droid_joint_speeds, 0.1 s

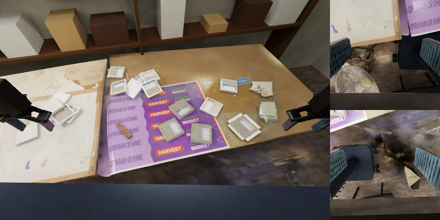R joints 17 4 -112 99 104 29, 372 -435 363, 1 3 -100, -3 -100 -3, 84. L joints -19 5 -113 81 -107 150, 367 427 358, 0 0 -100, 0 -100 0, 84. Torso joints 351. Base. Camera 113 -1 818, 59 1 -81, 1 -100 0

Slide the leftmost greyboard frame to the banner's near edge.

[0.00, 0.00, 0.00, 0.00, 0.00, 0.00, 0.00, 0.00, 0.00, 0.00, 0.00, 0.00, 0.00, 0.00, 0.000, 0.048, -0.014, 0.00]
